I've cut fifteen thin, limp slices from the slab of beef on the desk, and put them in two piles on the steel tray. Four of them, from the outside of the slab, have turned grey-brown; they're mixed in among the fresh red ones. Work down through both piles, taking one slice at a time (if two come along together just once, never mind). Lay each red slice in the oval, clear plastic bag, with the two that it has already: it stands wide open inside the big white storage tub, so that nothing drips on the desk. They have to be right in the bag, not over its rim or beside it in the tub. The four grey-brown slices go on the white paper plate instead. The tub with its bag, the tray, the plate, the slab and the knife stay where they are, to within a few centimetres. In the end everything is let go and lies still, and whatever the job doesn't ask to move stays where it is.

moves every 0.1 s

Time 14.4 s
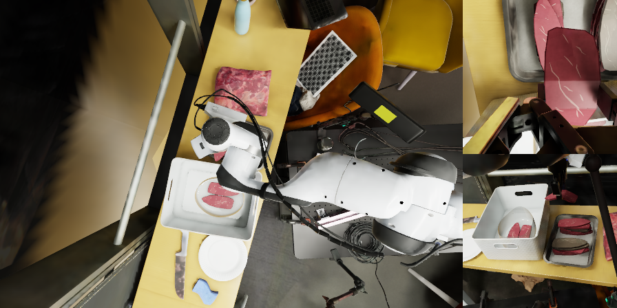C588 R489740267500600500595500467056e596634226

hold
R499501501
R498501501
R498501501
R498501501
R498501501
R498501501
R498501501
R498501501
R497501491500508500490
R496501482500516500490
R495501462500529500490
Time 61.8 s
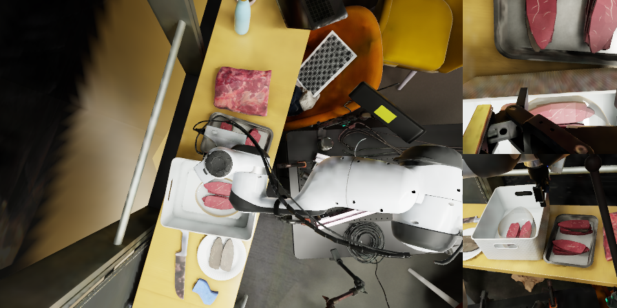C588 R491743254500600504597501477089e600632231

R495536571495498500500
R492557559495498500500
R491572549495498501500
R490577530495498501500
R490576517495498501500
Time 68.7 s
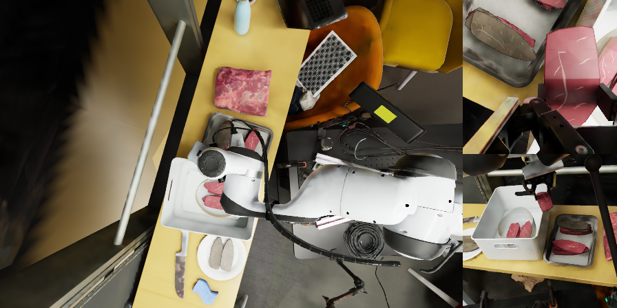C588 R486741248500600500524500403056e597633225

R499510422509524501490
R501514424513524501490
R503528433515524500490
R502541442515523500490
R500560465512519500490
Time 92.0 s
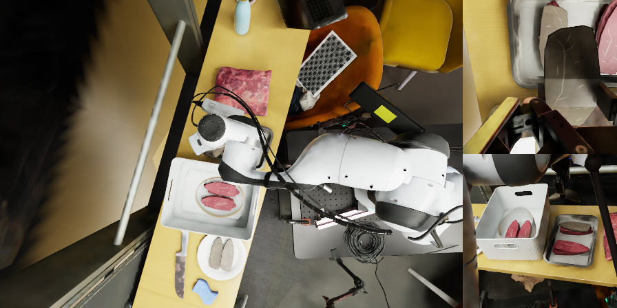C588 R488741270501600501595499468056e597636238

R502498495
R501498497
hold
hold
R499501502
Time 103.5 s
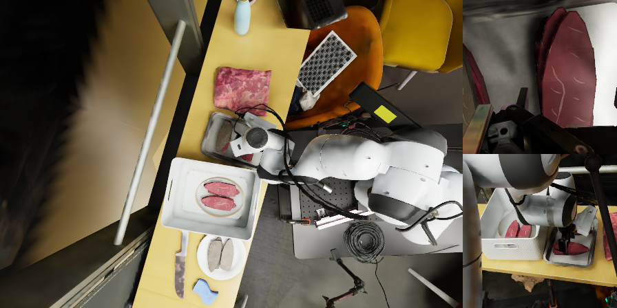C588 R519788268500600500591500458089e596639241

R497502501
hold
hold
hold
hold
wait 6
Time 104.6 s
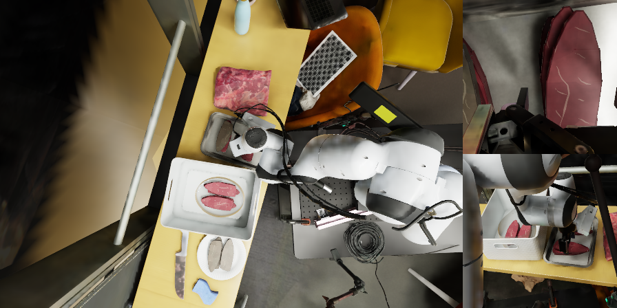C588 R519789268500600500591500459089e595639241

R501499499500501500460
R501499498500501500460
R501499498500501500460
R502499499500501500461
R502499499500501500471
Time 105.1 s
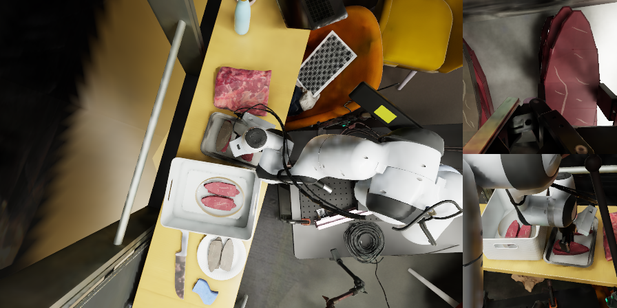C588 R519789268500600500591500459056e595639241

R501499499500501500479
R501499499500501500479
R501499499500501500479
R501493499
R501487499
R502472499500505500490
R502459498499509500490
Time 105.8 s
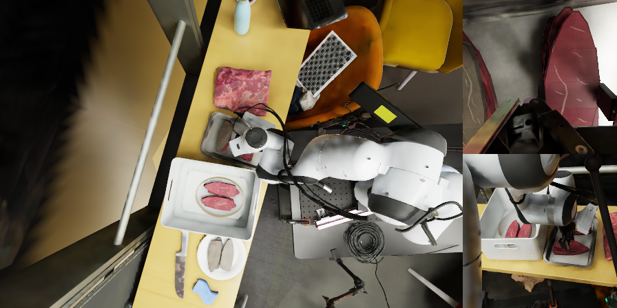C588 R518786268499600501590501456056e597637240

R504440497499516499490
R505426496499521499490
R506418493498526499490
R507414491498529499490
R505416486498531499490
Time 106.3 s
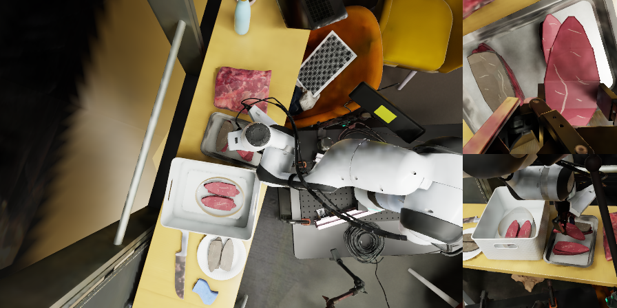C588 R517760269499600502574502433056e608627233

R502419481498532499490
R495439471498531499490
R487456462498529500490
R485477464497525499490
R485491469497520499490
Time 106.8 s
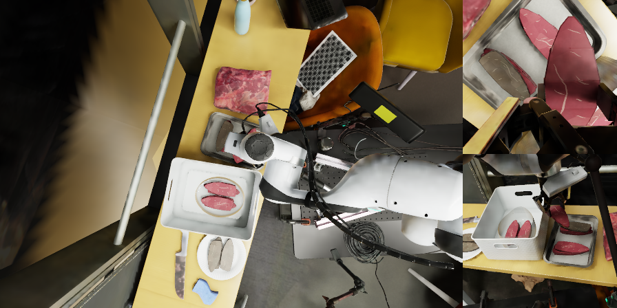C588 R514740259498600503546503411056e617620226

R489498482497513498490
R493500492497508498490
R494500498497504498490
R495500500498502498490
R494500499498501499490
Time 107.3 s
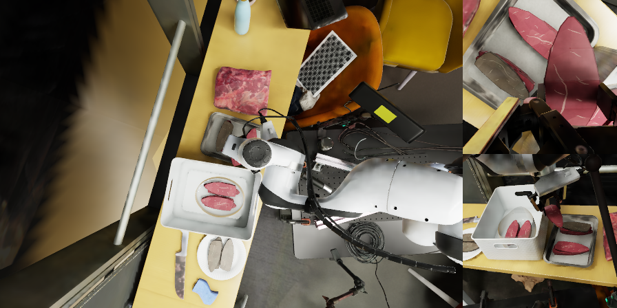C588 R513740256499600502538503408056e617620225

R494501499
R494501499
R495502499
R497502500
hold
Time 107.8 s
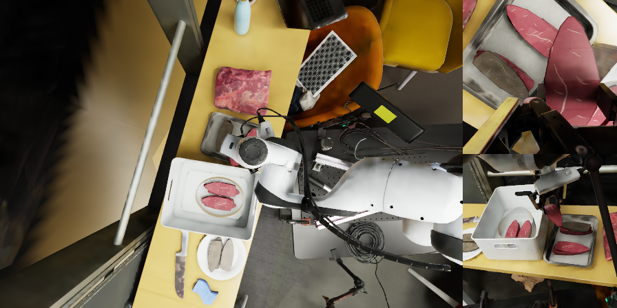C588 R511740256500600501537501407056e615621226

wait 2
R501498500
R501498500
R502498500
R502499499
R502499499
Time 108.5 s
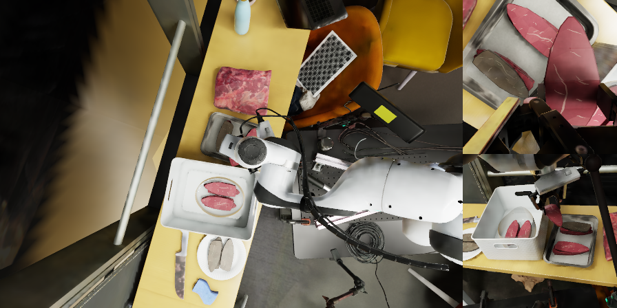C588 R511740256500600501538501407056e615621226

R502499499
R502499500
R497499493500504500490
R493499485500507500490
R483499470500513500490
R473499457500517500490
R462502442502521500490
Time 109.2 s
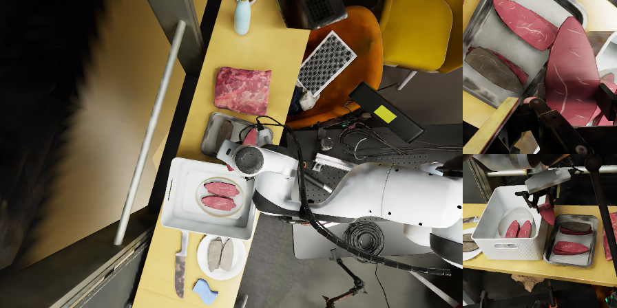C588 R508739248499600500528500404056e613621224

R454505434504524500490
R450513431508526500490
R449518432512526500490
R451532438515525499490
R452543443516524499490
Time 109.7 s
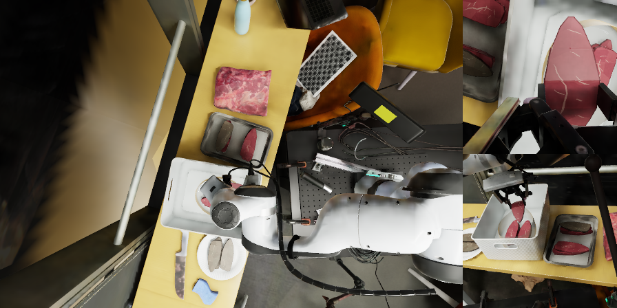C588 R493742220500600508500508400056e603628217

R461563463514521499490
R468578482512518499490
R478582504509513500490
R484578517507508501490
R488564521505504502490
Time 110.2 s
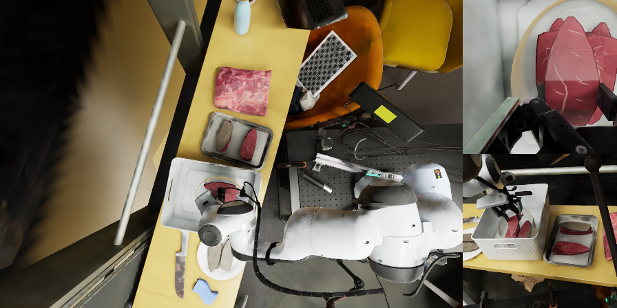C588 R488765211505598516484517403056e588641210

R491552520504503502490
R492537515503502503490
R493528512503501503490
R493519509503501503490
R494514507503501503490
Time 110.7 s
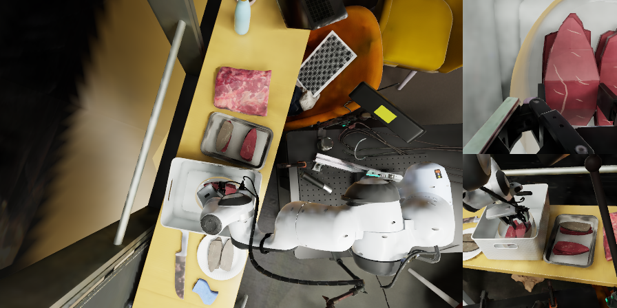C588 R488779216506598517483518403056e583648211

R494510505503501502490
R494508505503501502490
R494507505503501502490
R494507505503501502490
R494507505503501502490
R494508505503501502490
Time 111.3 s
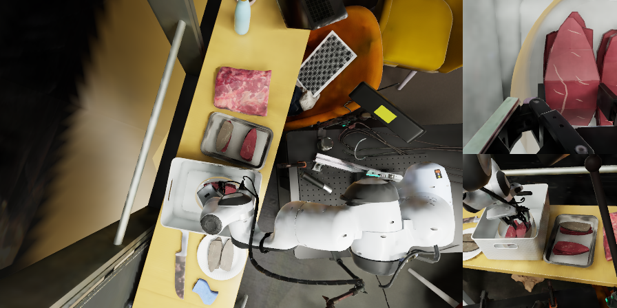C588 R487780217505598519483519403056e583648211

R495507503502501502490
R496506502
R497503501
hold
hold
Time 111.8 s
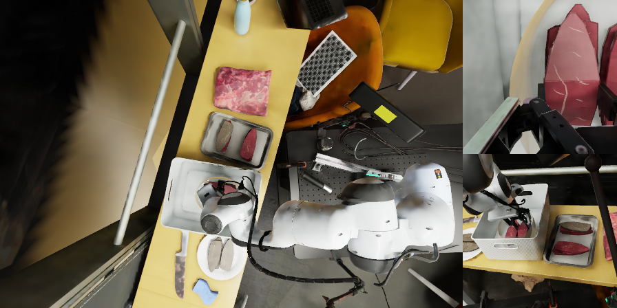C588 R486782218504598520482520404056e582650211

R500498499
hold
R502499499
R502499499
R502499499
R502499499
R502499499
R502499499
R502499499500500500514
R502499499500500500512
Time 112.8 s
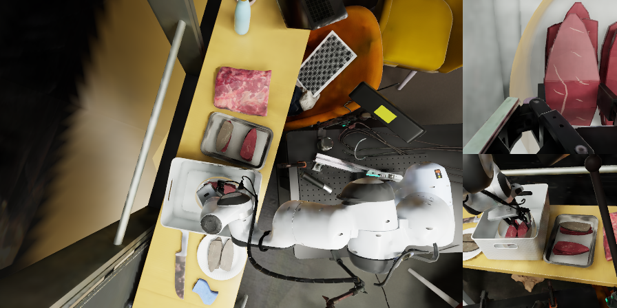C588 R486781218504598520482520404060e582650211

R502493498500500500512
R502487497500500500505
R501470496
R502455495
R504432500500496499521
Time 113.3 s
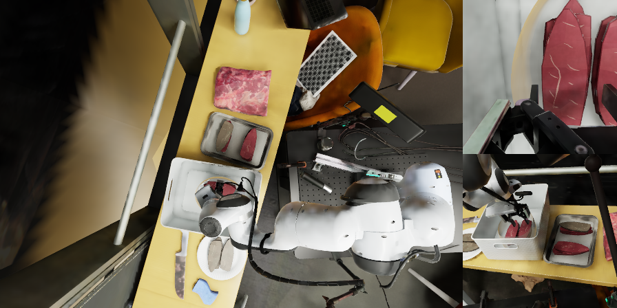C588 R484775217502598520482520404070e584647211

R506416506499492498520
R509413525497484498517
R513417543496479498507
R517438564493473497500
R520457577491469496500
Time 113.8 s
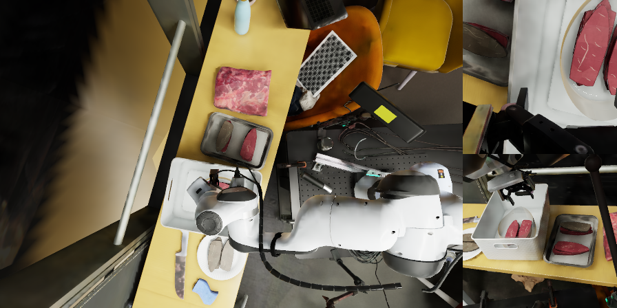C588 R483745230497598518502518402089e595634217

R520478583490465495500
R518491584489463495500
R514506581489461495500
R511516578489460496500
R506535569490459496500
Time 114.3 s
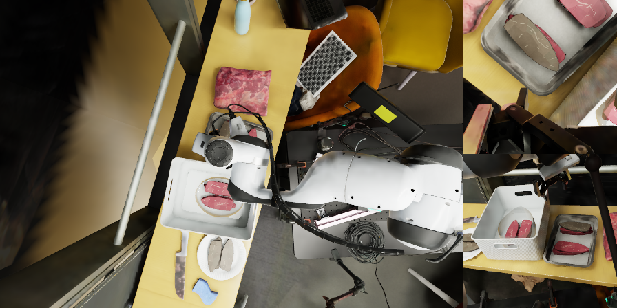C588 R490742265498600508546508412089e599633232

R500552562491459496500
R494573544493461497500
R489588529494463498500
R486589513495466500500
R485584503497468501500
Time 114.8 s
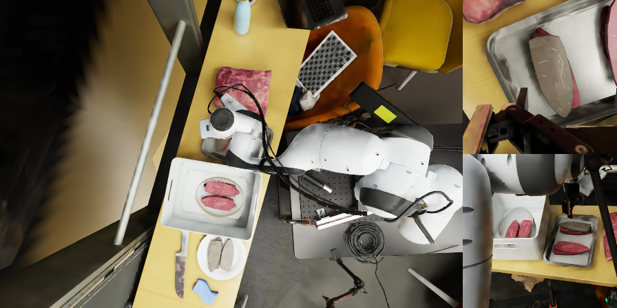C588 R493767280501600501581500441089e592644244

R486569499498473501500
R487556497499478501500
R488540498499486502500
R489530500499491502500
R491520502499495502500
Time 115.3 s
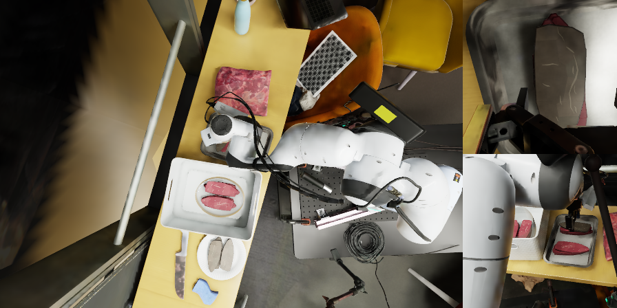C588 R492785278501600500591499458089e587655247

R492515503500497501500
R493510503
R493508503
R493506502
R494506502
